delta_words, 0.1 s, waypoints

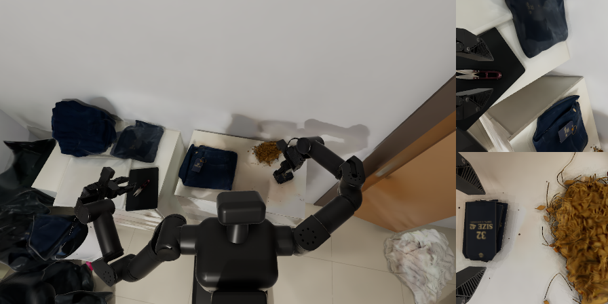R 330 1299 550, 0 100 1, 91 0 42, 103. L -501 1217 470, 38 75 54, 81 1 -58, 46. Camera 1322, 1 88 47, 100 -1 0

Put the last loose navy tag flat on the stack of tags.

R right 3 up 42 near 5 tipaway 0 L right 0 tipright 1 close 1
